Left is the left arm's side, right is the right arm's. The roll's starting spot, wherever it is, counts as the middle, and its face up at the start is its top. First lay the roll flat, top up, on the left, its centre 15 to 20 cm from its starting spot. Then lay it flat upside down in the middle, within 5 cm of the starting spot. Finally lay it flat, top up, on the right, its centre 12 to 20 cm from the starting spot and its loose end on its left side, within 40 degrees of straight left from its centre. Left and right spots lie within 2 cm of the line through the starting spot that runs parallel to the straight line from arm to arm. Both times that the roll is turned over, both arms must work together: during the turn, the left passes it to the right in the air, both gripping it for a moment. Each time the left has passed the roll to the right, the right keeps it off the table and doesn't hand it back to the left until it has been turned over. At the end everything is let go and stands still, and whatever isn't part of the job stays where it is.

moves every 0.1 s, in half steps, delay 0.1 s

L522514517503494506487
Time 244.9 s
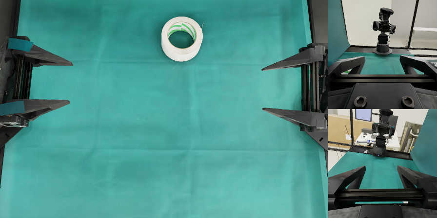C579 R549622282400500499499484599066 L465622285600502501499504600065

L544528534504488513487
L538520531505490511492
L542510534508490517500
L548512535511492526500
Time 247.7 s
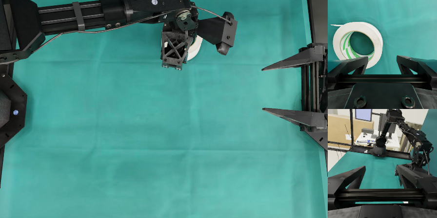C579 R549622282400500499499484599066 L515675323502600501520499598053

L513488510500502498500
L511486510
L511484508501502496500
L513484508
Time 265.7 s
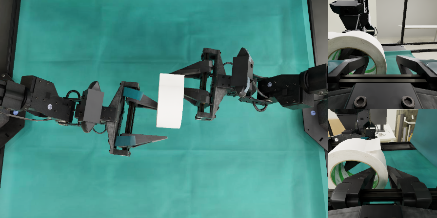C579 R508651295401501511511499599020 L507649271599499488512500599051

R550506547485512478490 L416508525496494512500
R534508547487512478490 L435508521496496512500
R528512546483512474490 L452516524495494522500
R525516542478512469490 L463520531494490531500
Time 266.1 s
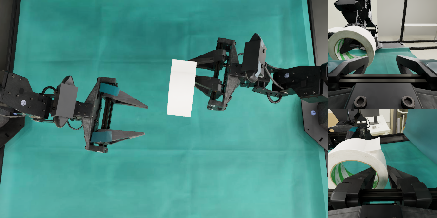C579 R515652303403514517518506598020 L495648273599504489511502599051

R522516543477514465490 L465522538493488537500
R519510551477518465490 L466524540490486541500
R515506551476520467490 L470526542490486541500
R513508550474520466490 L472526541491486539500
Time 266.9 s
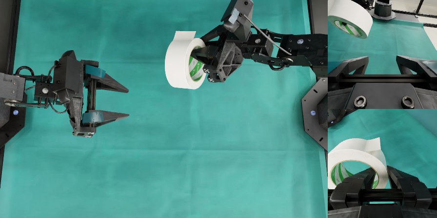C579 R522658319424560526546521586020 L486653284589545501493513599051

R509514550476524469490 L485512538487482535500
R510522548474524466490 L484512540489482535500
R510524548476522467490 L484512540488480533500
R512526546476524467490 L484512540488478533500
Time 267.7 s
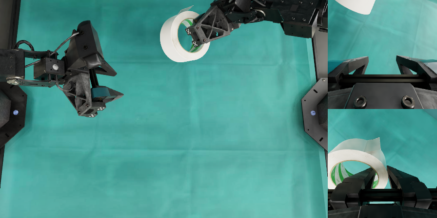C579 R526666333458588521575521563020 L481656295567574508468518593051

R507540535476524467490 L485518536488478533500
R508542531476524467490 L485518536489478535500
R509546525477522465490 L485516538487478535500
R509548519477520465490 L485518538487478535500
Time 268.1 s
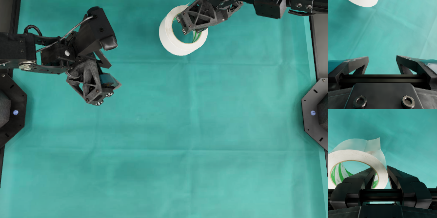C579 R527673339479597511587513548020 L478658300551586510455516588051

R506558513480518467490 L485518538488476533500
R505568509482516469490 L485518538488476533500
R505564505491508481490 L485516538488476531500
R503554504495504491490 L483514540486474530500
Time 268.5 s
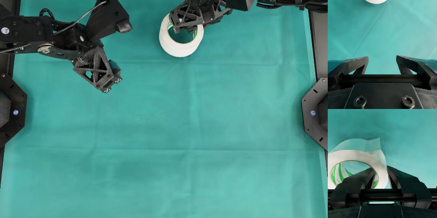C579 R528686341500600500593500537020 L476660307531595509440512579051

R502538502 L482516542489474525500
R504530503 L482516544489476521500
R506516501 L488512531494484513500
R508510499 L492510517497490508500
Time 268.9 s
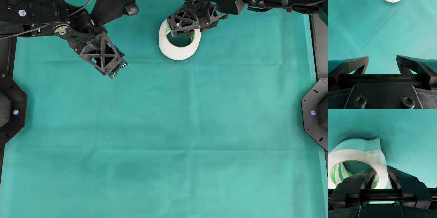C579 R527690341500600500593500537020 L473661312520598507431509571051

R508510499 L497508508
R510510499 L497506506
R510510499 L497508506
R508510499 L497506506
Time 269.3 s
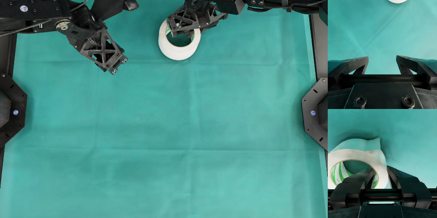C579 R527690341499600500593501537020 L473661313518598507429509570051

R508510499500500498533 L499504504
R508508497500500498533 L499504504
R510506497498500498526 L500502502
R506500497498500498507
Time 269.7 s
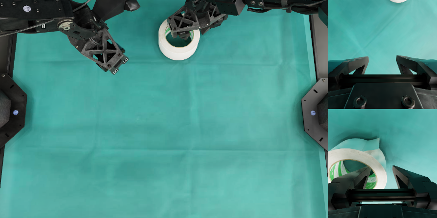C579 R527691341499600500593501537051 L473662314517598506428508569051

R504468499
R502438498
R498430502
R496412499507494511500 L513500512500498500500
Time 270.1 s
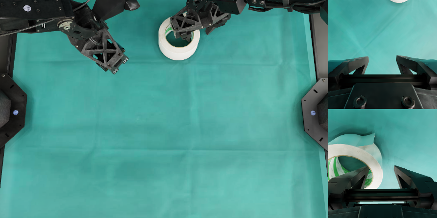C579 R530689340503600498593498537052 L473662314517598506428508569051

R503404490510488517500 L525502522498496502500
R510406485510486517500 L529502526498494502500
R519422476511482520500 L542504534497490504500
R527438467513478520500 L555506542495486505500
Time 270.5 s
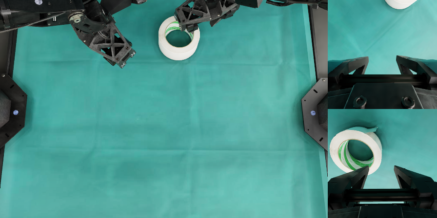C579 R531676339496600502591503541052 L477662318516599506426508567051

R527448467513478520500 L555506542495486507500
R527454463515476520500 L554508546495484507500
R528458459517474521500 L558508548495484507500
R528462459515476520500 L556508546495486505500
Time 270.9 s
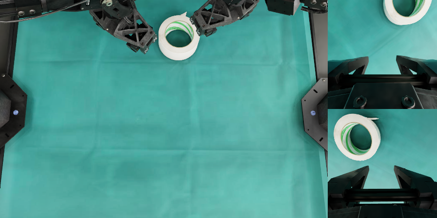C579 R537668335485599508585508552052 L487664325511599505420506559051

R532464460515474520500 L556510546495486505500
R534468458518474519500 L558514546495484507500
R530470460516476518500 L557514544497486508500
R532472454518474519500 L553522541497486506500
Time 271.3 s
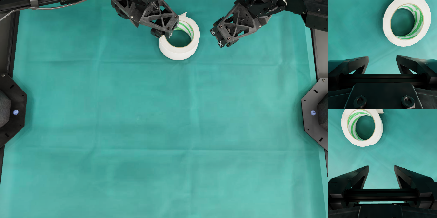C579 R544662328472595515575512565052 L498668335505600502414503550051

R537474450520472519500 L553530541497486506500
R530480460516476516500 L540524534497490504500
R534480458518474517500 L525524522498494502500
R543478451522470519500 L517526512
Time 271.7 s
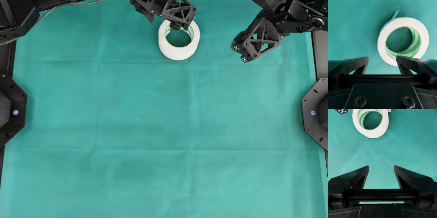C579 R551658322460589520564511576052 L505675341501600500411501545051

R527482461516478514500 L511516508
R523486463517478512500 L508500501
R525490463517478510500 L506488501
R527488463517476512500 L504488501
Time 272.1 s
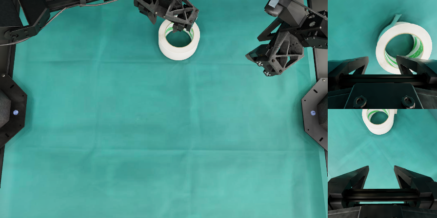C579 R557655316451584524554509583052 L506679341500600500410500545051

R523490467513480510500 L502486500
R518494474509486505500 L504486499
R513498476506488503500 L502486500
R511500481504490501500 L502486500
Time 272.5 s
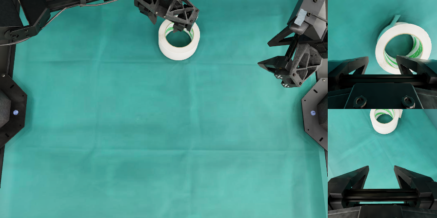C579 R562652311443578525545505589052 L506679341500600500410500544051

R510502483502492500500 L502488500
R508502483502492500500 L502488500
R506502483502490500500 L502488500
R507502481502490498500 L500490500
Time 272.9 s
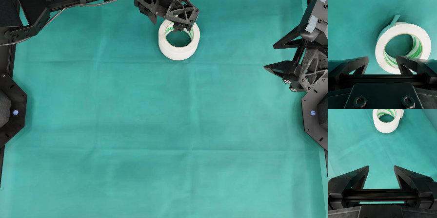C579 R564651309441577525543503590052 L506678341501600500410501544051

R502502486502494498500 L500494500
R499504490
R497506494
R497508496
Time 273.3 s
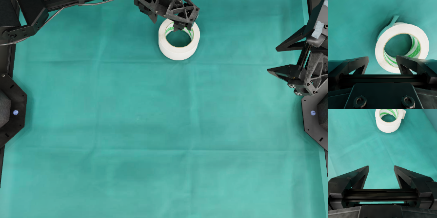C579 R565650308440576525541502591052 L507677341501600500410501544051

R495508495
R495506495
R494504497
R496502499
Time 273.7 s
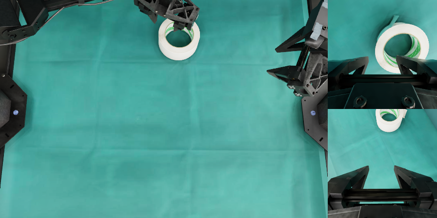C579 R565651307441577524540502591052 L507677341501600500410501544051

hold
hold
hold
hold
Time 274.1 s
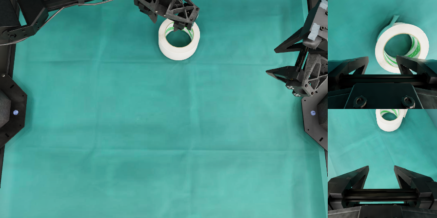C579 R565652307441577524540502591052 L507677341501600500410501544051

L498520502500498502500
L494540501
L494556503
L492572501
L490576501
L488576496497498506500
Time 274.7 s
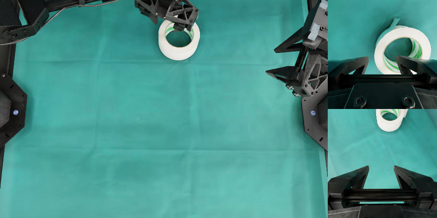C579 R565652307441577524540502592052 L507682343504600501410503544051

L489558494497498506500
L488544496497500506500
L488536496497500508500
L488534496497500508500
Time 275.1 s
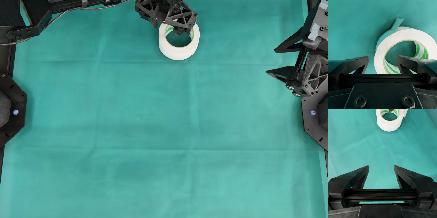C579 R565652307441577524540502592052 L507685343504600502410503543051

L489534494497500508500
L490532497497500508500
L492524497497500506460
L494516497499500504460
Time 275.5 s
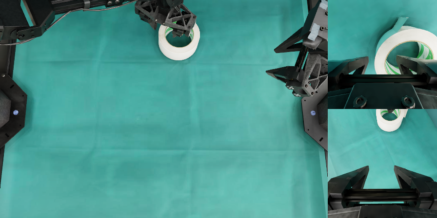C579 R565652307441577524540502592052 L506689342502600500410501543039

L496508497500500502462
L501502496500500500481
L500504498500500500482
L498502498500500500482
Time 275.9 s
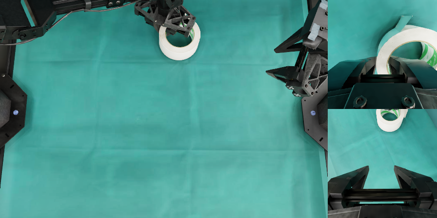C579 R565652307441577524540502592052 L506689342501600500410501543019

L498504498500500500482
L500476498503502496490
L500448498503504494490
L501432492510512483490
L507414491520518470490
L516406488526522459490
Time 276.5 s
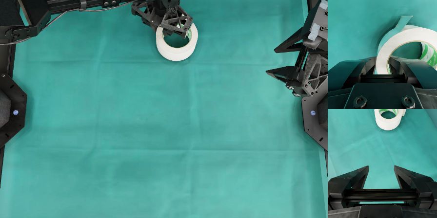C579 R565652307441577524540502592052 L504685342506600504411503546019

L519410480526524457490
L518418472526526457490
L518422468526526457490
R484500484499490504500 L517426464526526457490
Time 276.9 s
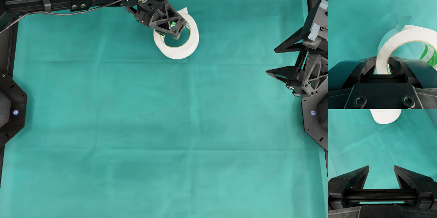C579 R565652307441577524540502592052 L505677339525596514419513557019

R470500470501482508500 L517430462526526459490
R459500458504476517500 L517434460526526459490
R456502454507476523500 L518436458526524459490
R458510452507476525500 L516438454528524459490
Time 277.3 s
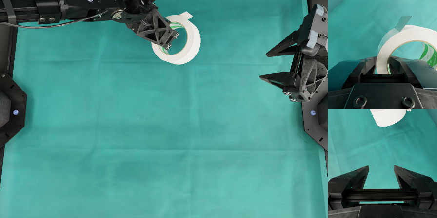C579 R559650303433572520531503595052 L506670333547586521432520570019

R458514452507476525500 L516440454528526459490
R458514452506478527500 L517442452528526459490
R458512452506480529500 L514446453528524459490
R458512450504480529500 L515446452528524457490
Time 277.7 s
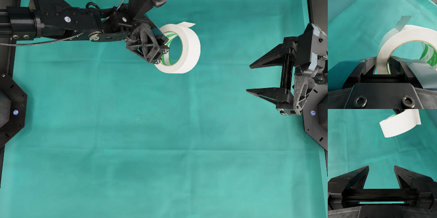C579 R549650294418555512516503599052 L506664325568569525448521583019

R458512452504480531500 L513450449528524459490
R456510452504480531500 L513452447528522459490
R456510452504482533500 L513452447526520457490
R454510453502484533500 L513454447524518457490
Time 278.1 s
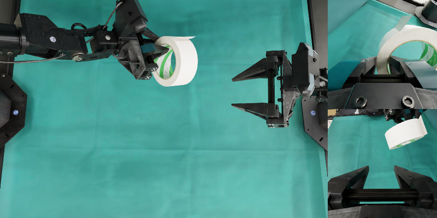C579 R540650286407538503504502600052 L507660317584549524464516592019

R454508453502484533500 L511456449526520457490
R454508455502486533500 L511456447526520457490
R454506455501486534500 L507462445524518459490
R472504470501492522500 L507480461516512472490
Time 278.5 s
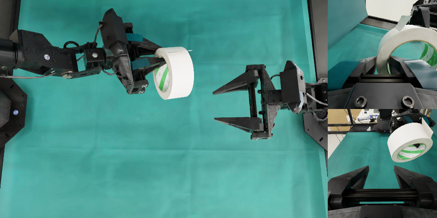C579 R530651279402519495495501600052 L508653309595524520477509597019

R471496476499494522500 L507486465513510476490
R469496478499494520500 L505488466513510478490
R467494477499494522500 L505486464513510476490
R480494483500494516500 L504490470511508481490
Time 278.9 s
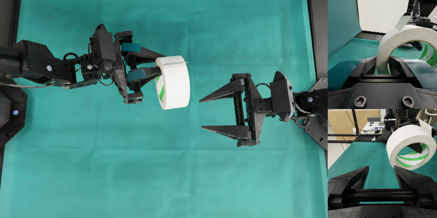C579 R524652276400507492492501600052 L509651304598510517483505598019

R488496486501496510500 L506492473508508487490
R491496489 L503492474505506491490
R491496491 L503494474505506493490
R493496491 L504494472503506492490
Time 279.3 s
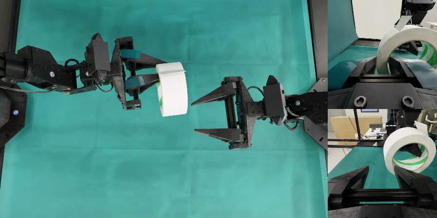C579 R521651275400503491491500600052 L509650301599504514486502599019

R495498491500498502500 L503496474503506492490
R495496491 L503494476503506492490
R495496491499498504500 L503496476505506495490
R499496494 L502498482503504496490
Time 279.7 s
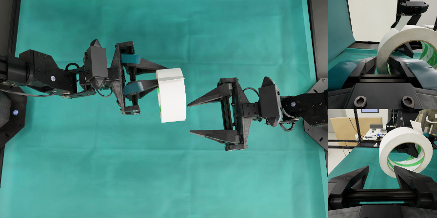C579 R519652274400502491491500600052 L509650298599501511489501599019

R503496494 L504498488
R505494495 L503496490
R507496495 L503498494
R507496495 L503498494
R506496497 L503498494
R507496495 L501498494
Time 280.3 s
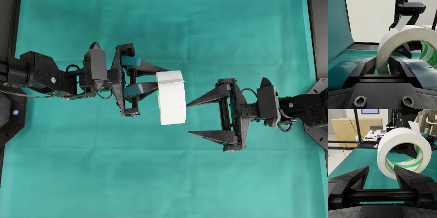C579 R518651274400501491491500600052 L509650297599500510490501599019

R506496497 L501498494
R506498499
R504498501
hold
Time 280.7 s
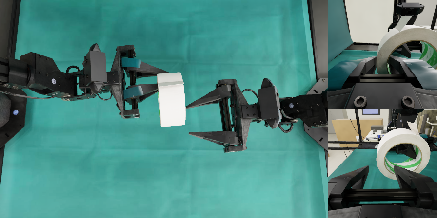C579 R519651273400500490490500600052 L509650296600500509491501600019

hold
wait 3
R482498498
R468494496
R468494496
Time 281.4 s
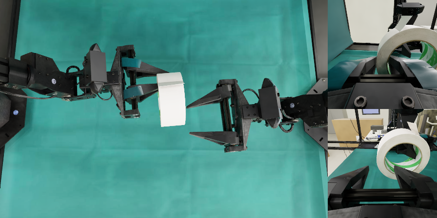C579 R518650273400500490490500600052 L509650296600500510490501600019

R467496493
R467502493
R467500493
R471502494
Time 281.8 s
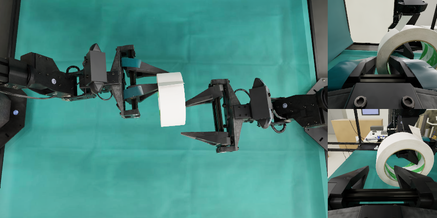C579 R513650273400500491491500600052 L509650296600500510490501600019

R479502493
R478502495
R477500493
R475500493
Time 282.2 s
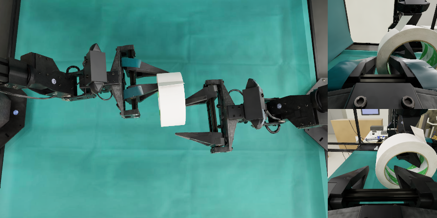C579 R511650273400500491491500600052 L509650296600500510490501600019

R477500493
R483502494
R489500494
R491500495
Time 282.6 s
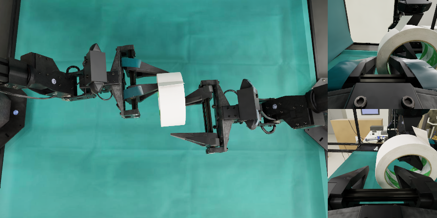C579 R509650272400501491491500600052 L509650296600500510490501600019

R491498495
R491500495
R491502495
R495500495502498500460
R496498497502498500460
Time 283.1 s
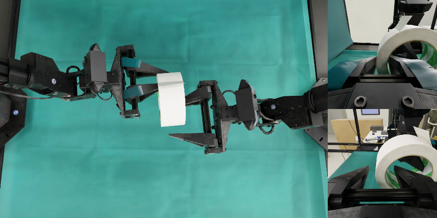C579 R508650272400501490490500600039 L509650296600500510490501600019

R498498500500500500461
R498498500500500500479
R498498500500500500479
R500502498500500500479
